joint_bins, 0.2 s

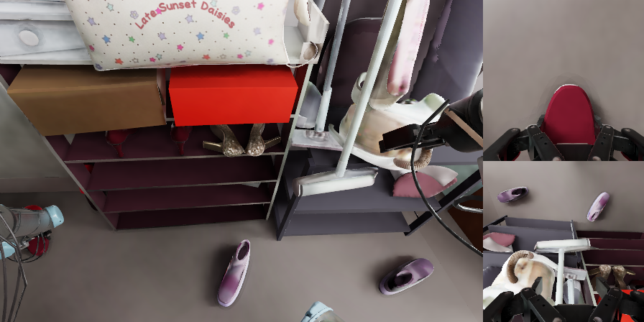R joints 45 -126 111 -96 -70 -42, 379 -357 797, 49 1 -87, -3 100 -1, 87. L joints 118 -8 67 -151 -90 -1, 590 763 13, 5 2 -100, -49 87 -1, 75. Camera 87 0 1134, 62 -11 -77, -10 -99 6

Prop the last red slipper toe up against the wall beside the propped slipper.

128 128 128 128 128 128 253 127 125 149 79 126 135 103
